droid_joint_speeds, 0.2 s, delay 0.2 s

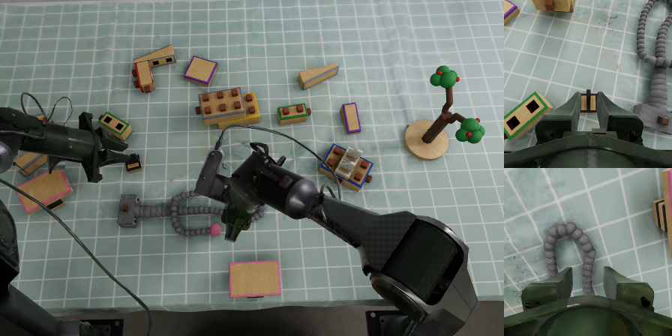R joints 50 107 -74 5 52 -25, 239 12 56, 6 16 -99, -95 32 0, 35. L joints 14 109 -68 -47 65 -65, 367 244 71, 16 -63 -76, -97 -24 0, 20. Camera 3 -12 856, 38 -1 -93, -3 -100 0

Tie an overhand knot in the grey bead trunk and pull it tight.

[0.00, 0.15, 0.17, 0.03, -0.32, -0.04, 0.65, 0.00, 0.00, 0.00, 0.00, 0.00, 0.00, 0.81]
